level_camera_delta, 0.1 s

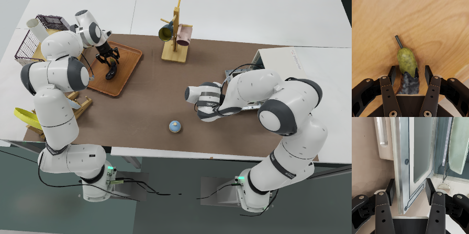R 369 1037 538, 88 47 9, 47 -88 5, 50. L -377 1056 827, 24 96 -15, 95 -19 26, 56. Camera 1077, 1 92 40, 100 -2 0

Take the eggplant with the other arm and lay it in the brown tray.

R499493500500500500499 L500490499500500500499
